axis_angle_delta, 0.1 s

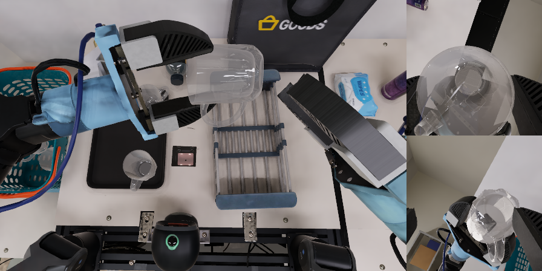R 220 -121 603, 70 70 16, 40 -20 -89, 93. L 265 -25 562, 30 -95 -3, 33 8 94, 75. Camera 108 -28 832, 28 1 -96, 1 -100 -1

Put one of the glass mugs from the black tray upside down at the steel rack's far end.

right position: -0.2 0.1 0.3; rotation: 0.16 -0.93 0.32 0.9
left position: -1.0 0.1 2.9; rotation: -0.99 0.15 -0.08 4.7; gripper: 3.4
